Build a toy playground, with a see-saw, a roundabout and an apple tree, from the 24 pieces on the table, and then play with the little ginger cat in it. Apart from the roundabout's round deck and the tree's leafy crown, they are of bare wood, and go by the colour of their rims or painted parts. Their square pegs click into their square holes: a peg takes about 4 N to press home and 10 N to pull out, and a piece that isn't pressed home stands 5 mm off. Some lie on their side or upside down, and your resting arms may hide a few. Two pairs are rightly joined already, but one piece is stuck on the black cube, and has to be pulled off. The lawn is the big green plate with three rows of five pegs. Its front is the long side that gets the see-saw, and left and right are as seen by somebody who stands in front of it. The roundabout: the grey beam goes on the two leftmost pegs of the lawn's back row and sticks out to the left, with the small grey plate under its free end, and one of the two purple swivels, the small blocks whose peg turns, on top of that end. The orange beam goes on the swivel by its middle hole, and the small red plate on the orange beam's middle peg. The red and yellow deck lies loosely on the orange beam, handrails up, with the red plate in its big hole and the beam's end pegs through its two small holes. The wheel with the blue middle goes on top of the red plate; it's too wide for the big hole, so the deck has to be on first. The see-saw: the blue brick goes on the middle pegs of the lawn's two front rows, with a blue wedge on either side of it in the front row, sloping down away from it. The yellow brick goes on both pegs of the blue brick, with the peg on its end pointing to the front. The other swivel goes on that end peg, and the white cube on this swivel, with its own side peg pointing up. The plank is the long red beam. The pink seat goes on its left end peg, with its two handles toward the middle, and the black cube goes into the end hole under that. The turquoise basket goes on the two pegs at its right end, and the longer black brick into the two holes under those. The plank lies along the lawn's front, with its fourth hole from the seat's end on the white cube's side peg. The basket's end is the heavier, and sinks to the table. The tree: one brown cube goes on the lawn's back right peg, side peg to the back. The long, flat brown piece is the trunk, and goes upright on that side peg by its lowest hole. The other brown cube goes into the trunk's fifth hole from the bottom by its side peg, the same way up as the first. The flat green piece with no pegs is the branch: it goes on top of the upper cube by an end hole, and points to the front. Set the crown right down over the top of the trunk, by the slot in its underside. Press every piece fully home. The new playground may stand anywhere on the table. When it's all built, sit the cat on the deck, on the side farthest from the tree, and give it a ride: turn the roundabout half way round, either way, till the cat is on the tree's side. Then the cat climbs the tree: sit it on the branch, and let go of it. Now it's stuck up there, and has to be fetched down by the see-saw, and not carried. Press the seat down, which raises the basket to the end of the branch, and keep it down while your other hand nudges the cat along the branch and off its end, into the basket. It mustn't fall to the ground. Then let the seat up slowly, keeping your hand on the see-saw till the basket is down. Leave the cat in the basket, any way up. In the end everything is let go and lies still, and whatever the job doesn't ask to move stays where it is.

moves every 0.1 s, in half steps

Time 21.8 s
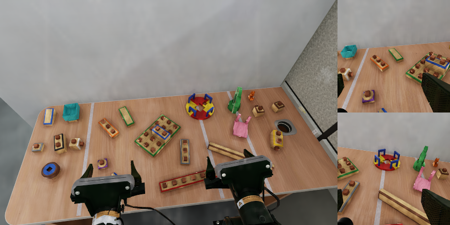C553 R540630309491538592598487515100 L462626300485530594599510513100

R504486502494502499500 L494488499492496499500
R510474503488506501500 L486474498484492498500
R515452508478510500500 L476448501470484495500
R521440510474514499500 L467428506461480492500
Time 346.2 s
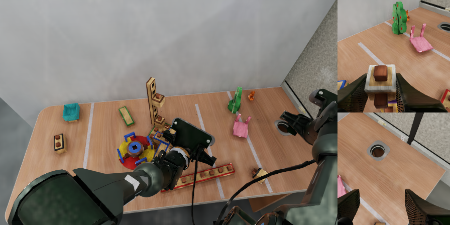C553 R594617317536585539574500433056 L524637328547552571583501444031

L504492504
L504492504
L504492502
L504494502
L502494502
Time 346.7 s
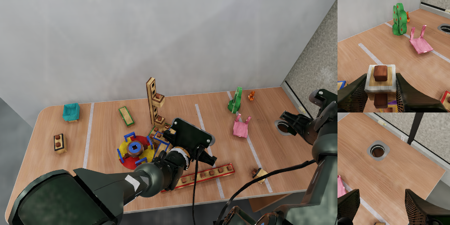C553 R594617317536585539574500433056 L524637328547552572583501445031

L502496502
L502496502
L502496502
L502496502
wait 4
L502502496
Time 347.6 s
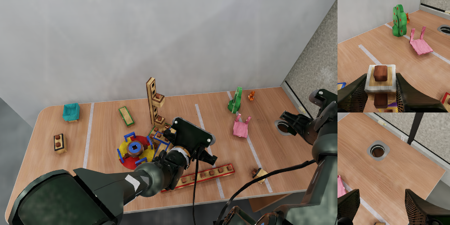C553 R594617317536585539574500433056 L525636328547551572583501445031

L505502492500502500490
L505502492
L503502494
L500504496
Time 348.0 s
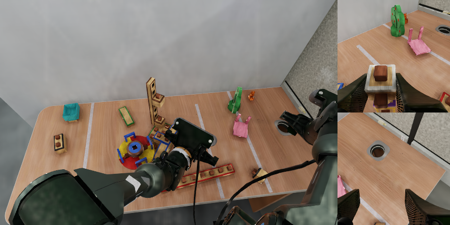C553 R594617317536585539574500433056 L526636328548551572583501444031

L500506496
L498506496
L498506496
L496506496
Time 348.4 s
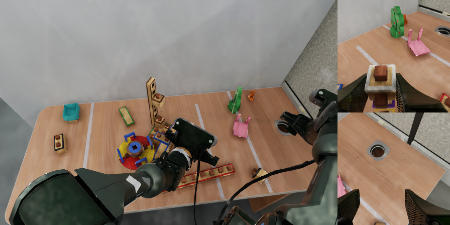C553 R594617317536585539574500433056 L526636328548550572583501444031

L496508496
L496508498
L498506498
hold
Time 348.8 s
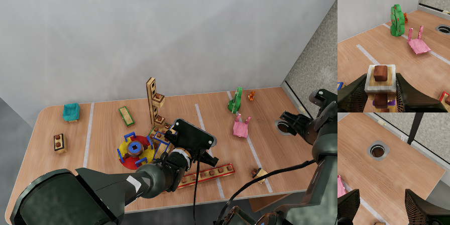C553 R594617317536585539574500433056 L526637327548551572583501444031

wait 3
L500502500
L500504500
L500504500
L500504500
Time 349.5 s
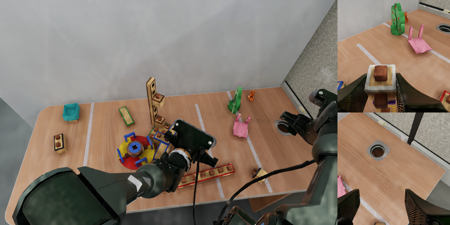C553 R594617317536585539574500433056 L525637327548551572583501444031

L500504500
L500506498
L500508498
L500508498
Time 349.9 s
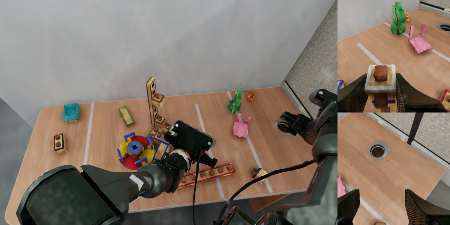C553 R594617317536585539574500433056 L525639327547551572583501444031

L500504498
hold
hold
hold
L500508498496500502490
